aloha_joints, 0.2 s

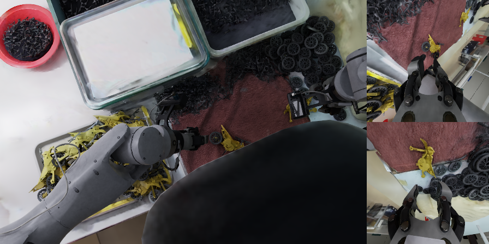R joints 24 6 -46 -122 -45 -41 56, 231 -397 70, -1 1 -100, 98 -19 -1, 46. L joints 43 -57 -18 -110 -2 32 -50, 254 -48 96, -10 -61 -79, -33 -72 60, 17. Camera 194 29 944, 14 -6 -99, -37 -93 0
[0.759, -0.996, -0.317, -1.912, -0.040, 0.561, -0.864, 0.14, 0.414, 0.108, -0.811, -2.125, -0.784, -0.722, 0.976, 0.38]

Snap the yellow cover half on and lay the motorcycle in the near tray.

[0.759, -0.996, -0.317, -1.912, -0.040, 0.561, -0.864, 0.15, 0.412, 0.098, -0.813, -2.122, -0.784, -0.718, 0.977, 0.39]
